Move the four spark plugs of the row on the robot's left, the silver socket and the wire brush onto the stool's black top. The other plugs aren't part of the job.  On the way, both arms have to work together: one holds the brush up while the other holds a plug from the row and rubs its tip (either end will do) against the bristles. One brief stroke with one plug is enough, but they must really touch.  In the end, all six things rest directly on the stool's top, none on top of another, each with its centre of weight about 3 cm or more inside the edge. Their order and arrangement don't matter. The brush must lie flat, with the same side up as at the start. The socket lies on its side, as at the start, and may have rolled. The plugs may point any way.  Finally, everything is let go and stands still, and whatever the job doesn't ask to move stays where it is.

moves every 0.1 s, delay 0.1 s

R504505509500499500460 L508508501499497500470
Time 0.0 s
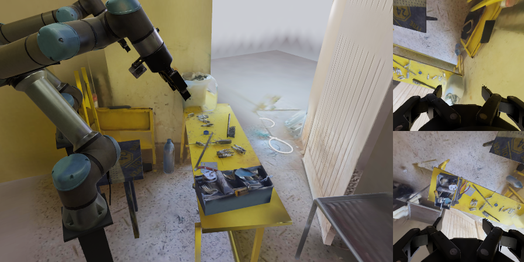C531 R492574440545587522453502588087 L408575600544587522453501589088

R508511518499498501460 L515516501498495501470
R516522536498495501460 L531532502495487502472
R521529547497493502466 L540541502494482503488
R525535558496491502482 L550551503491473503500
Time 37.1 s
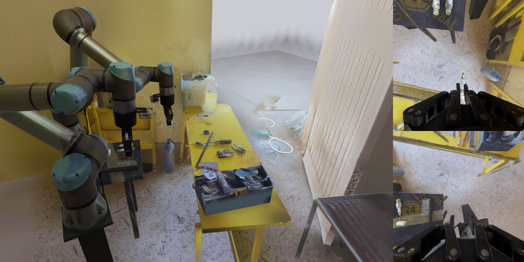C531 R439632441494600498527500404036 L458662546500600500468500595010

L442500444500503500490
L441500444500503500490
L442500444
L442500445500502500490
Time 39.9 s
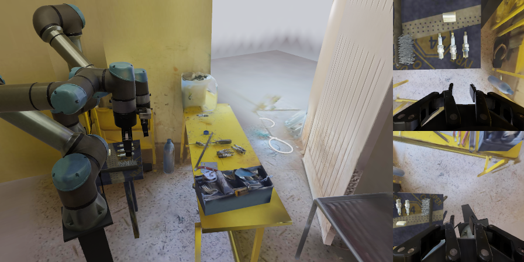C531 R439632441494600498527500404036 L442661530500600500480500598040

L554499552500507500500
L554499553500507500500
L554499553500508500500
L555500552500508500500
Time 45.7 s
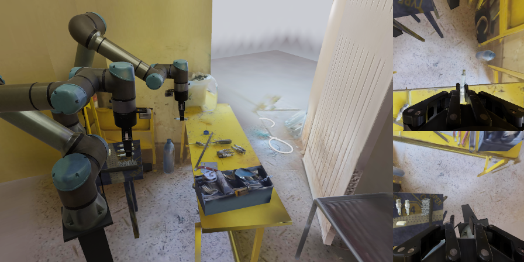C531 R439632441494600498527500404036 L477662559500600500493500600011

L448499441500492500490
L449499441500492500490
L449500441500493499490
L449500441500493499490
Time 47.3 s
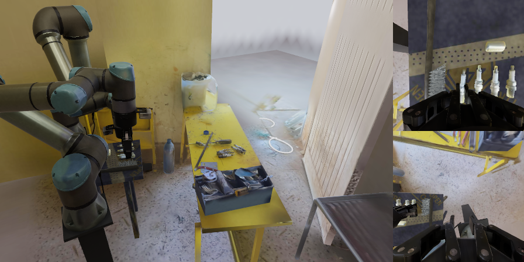C531 R439632441494600498527500404036 L420676493500600500473500596011

L500505500
hold
hold
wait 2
L500500499499500500529
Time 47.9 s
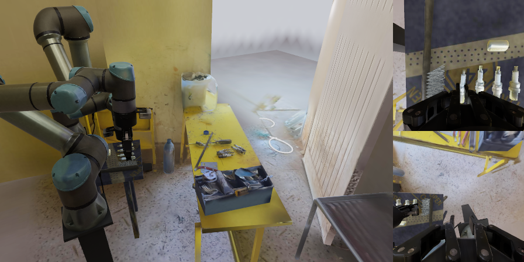C531 R439632441494600498527500404036 L420678493500600501473500596011

L500499500499500500529
L499491500500500501529
L499482501500500501518
L500468500500500500506
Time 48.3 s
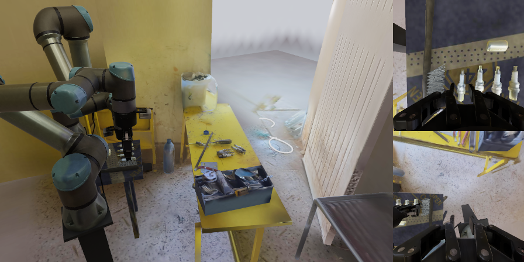C531 R439632441494600498527500404036 L420675493500600500473499596040

L501460501
L503457506
L504459510
L506463517
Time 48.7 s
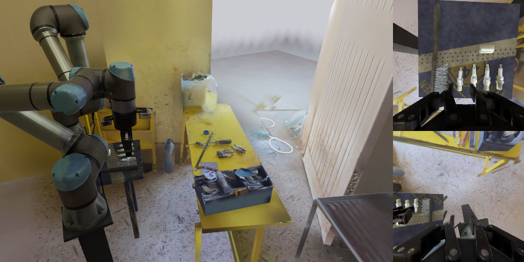C531 R439632441494600498527500404036 L421661495500600500473500596040

L508465520
L510469527
L512470531
L510476527
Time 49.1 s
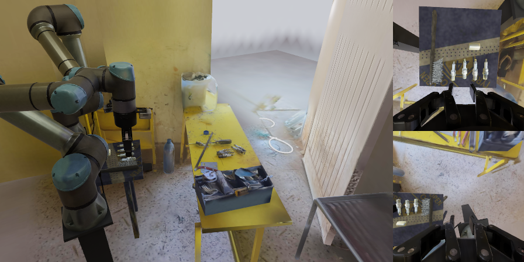C531 R439632441494600498527500404036 L424649504500600500473500596040

L508482521
L503491510
L502496505
hold
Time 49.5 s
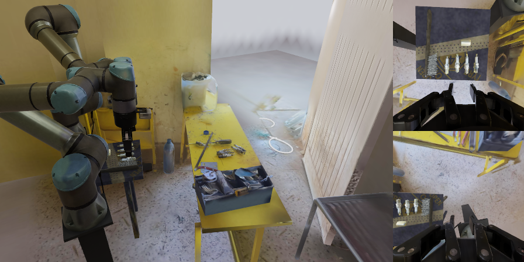C531 R439632441494600498527500404036 L426645509500600500473500596040

hold
hold
hold
hold
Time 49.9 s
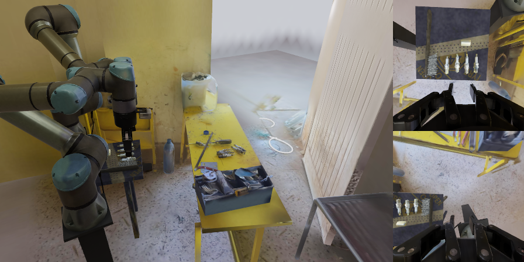C531 R439632441494600498527500404036 L426645509500600500473500596040

hold
hold
hold
hold
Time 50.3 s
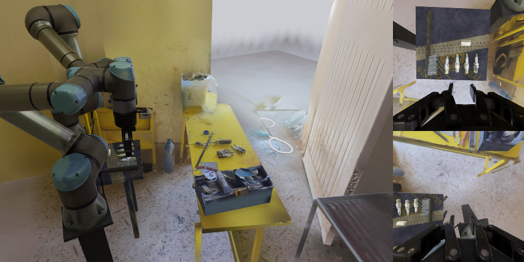C531 R439632441494600498527500404036 L426645509500600500473500596040

hold
hold
hold
hold
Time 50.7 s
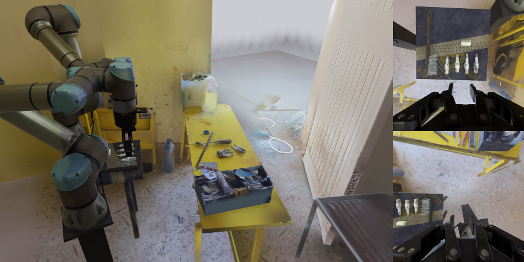C531 R439632441494600498527500404036 L426645509500600500473500596040

done
